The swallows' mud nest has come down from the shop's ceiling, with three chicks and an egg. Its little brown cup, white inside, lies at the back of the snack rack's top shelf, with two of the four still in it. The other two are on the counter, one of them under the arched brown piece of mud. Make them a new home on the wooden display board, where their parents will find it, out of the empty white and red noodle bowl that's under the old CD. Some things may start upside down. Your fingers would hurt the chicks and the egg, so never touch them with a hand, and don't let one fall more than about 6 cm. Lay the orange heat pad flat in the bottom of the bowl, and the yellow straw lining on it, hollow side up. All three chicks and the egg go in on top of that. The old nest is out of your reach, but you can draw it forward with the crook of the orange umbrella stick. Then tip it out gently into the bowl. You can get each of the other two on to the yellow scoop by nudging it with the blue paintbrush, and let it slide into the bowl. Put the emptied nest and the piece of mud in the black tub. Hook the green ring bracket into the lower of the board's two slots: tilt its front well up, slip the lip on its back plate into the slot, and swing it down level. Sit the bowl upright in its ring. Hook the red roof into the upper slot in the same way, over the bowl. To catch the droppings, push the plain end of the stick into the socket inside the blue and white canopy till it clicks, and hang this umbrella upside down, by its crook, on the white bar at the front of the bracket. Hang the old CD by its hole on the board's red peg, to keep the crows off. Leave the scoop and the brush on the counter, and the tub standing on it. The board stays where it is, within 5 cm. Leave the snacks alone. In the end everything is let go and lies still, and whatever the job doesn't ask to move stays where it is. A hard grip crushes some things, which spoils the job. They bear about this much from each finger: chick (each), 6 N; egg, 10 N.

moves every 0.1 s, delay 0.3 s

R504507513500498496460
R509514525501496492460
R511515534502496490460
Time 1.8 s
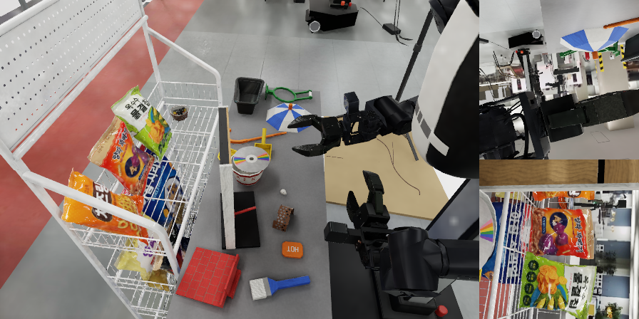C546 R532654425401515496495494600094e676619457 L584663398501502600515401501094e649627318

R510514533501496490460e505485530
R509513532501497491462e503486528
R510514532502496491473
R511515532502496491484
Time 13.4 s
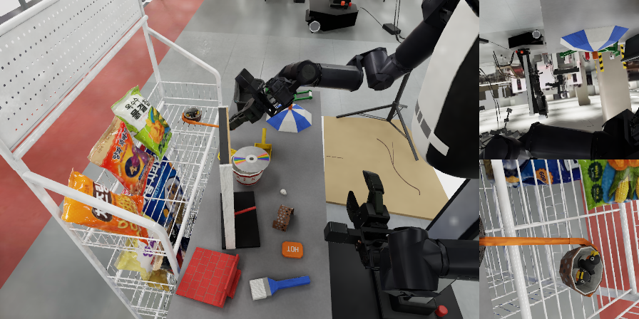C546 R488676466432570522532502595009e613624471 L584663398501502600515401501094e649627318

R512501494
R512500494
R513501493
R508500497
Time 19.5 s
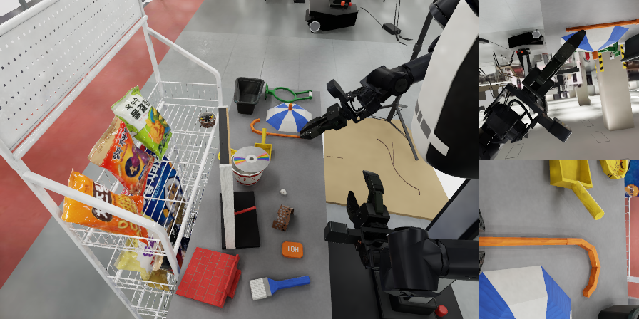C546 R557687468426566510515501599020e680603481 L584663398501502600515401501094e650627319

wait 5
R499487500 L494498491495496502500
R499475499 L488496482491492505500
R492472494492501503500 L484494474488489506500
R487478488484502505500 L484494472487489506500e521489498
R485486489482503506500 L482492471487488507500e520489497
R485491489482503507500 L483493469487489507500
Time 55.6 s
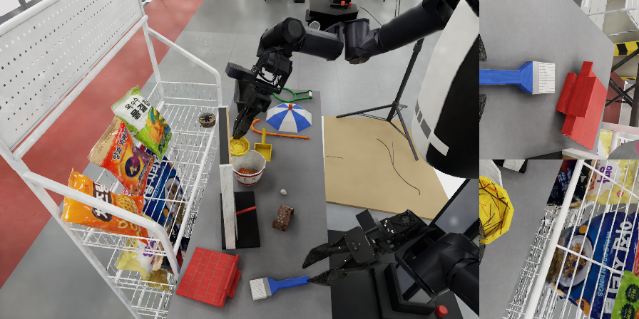C546 R496661436453586481473506596004e593606481 L541680330420558484481500598035e614604269

R506499489504497501497e497493505
R505499490503498501497e496490508
R503499495504498501497
R504499492503497501497
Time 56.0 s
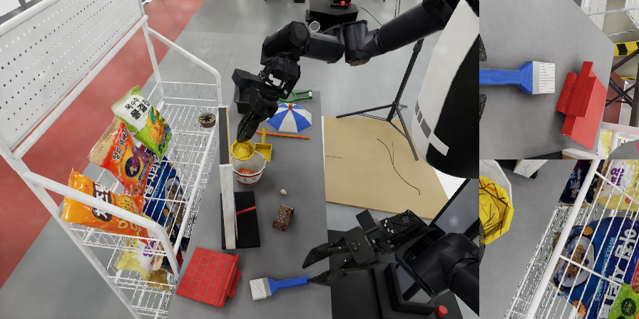C546 R500661428452586485468498595004e592606481 L541680330420558484481500598035e614604269

R503498492503498501497
R504499492503498501497
R505499491503498500497e495493503
R503499494e495491505
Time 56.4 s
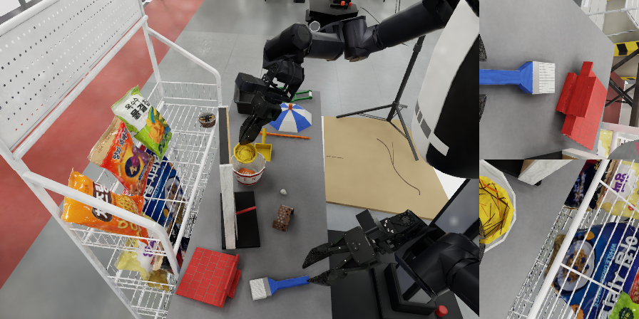C546 R501661427450586489466492594004e591604482 L541680330420558484481500598035e614604269

hold
hold
hold
hold
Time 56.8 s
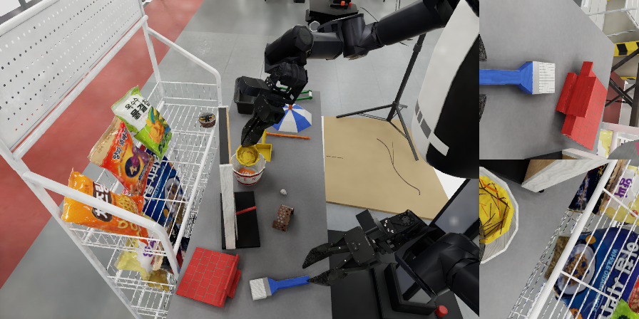C546 R503660424451586490464490593004e590603482 L541680330420558484481500598035e614604269

R500508501
R500516502500499501497
R502523501
R502524500
R502515499
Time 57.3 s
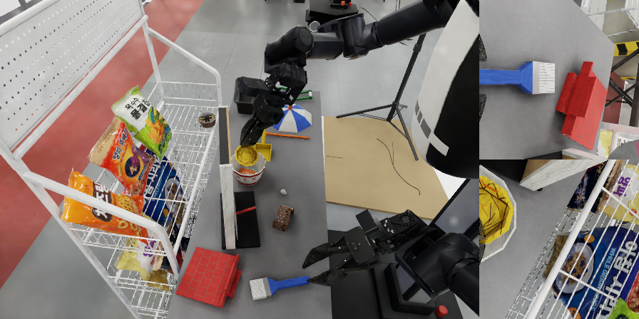C546 R502663425450586490464490593004e590603482 L541680330420558484481500598035e614604269

R502513499
R500514499
R502516499
R502511499
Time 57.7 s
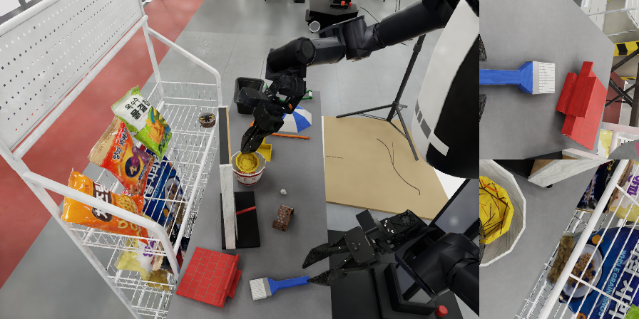C546 R502669425449586490464489593004e592605482 L541680330420558484481500598035e614604269

R501508499
R500508499
R501509499
R501509498
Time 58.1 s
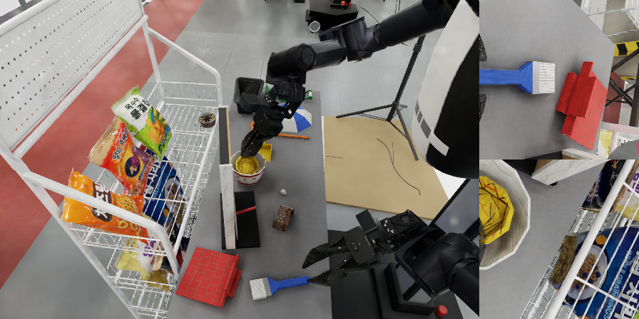C546 R502674425450586490464489593004e593606482 L541680330420558484481500598035e614604269

R501509498
R501507498
R501504498500500499514
R501501498500500499509
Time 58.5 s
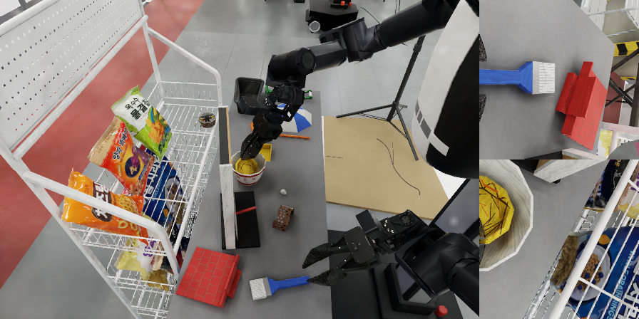C546 R502677425450586490464489593004e593606482 L541680330420558484481500598035e614604269

R501500499500500500506
hold
hold
hold
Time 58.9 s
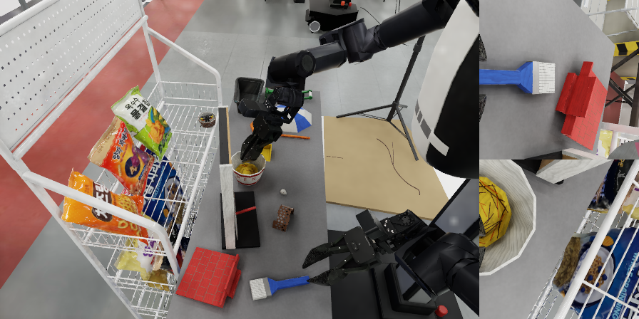C546 R503678425450586490464490593012e593606481 L541680330420558484481500598035e614604269

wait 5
R499489500
R499477500
R500469515498502497500
R501467531496504495500
R499474542496506495500
